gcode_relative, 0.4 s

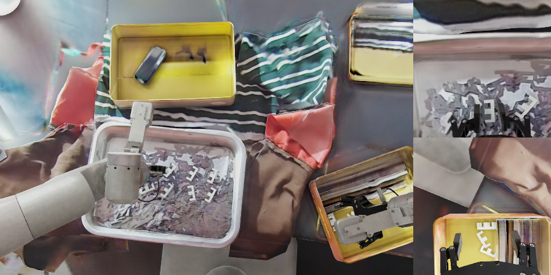R 214 -215 101, -17 37 -91, 91 41 0, 69. L 305 238 23, 19 0 -98, 1 -100 0, 24. Camera 186 86 1000, 21 2 -98, 8 -100 0

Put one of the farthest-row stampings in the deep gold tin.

T1 G91 G1 X0.0 Y0.0 Z0.0 A0.0 B0.0 C0.0 S70.0
T2 G91 G1 X0.3 Y-0.6 Z-5.2 A0.4 B-0.2 C0.4 S18.1
